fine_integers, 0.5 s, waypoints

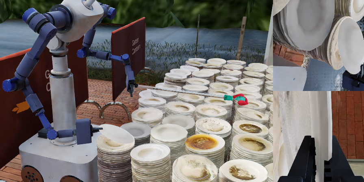R 251 -250 577, 82 58 -1, -1 3 100, 4. L 272 238 647, 40 -70 -59, 29 -51 81, 64. Camera 995 -1688 1411, -32 88 -34, 94 34 0
25052,-24983,57737,8243,16605,16174,392,27181,23782,64668,21374,5680,2890,6407

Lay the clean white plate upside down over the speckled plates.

25062,-25056,56675,9185,18240,14850,3843,27191,23785,64672,21374,5680,2892,6353
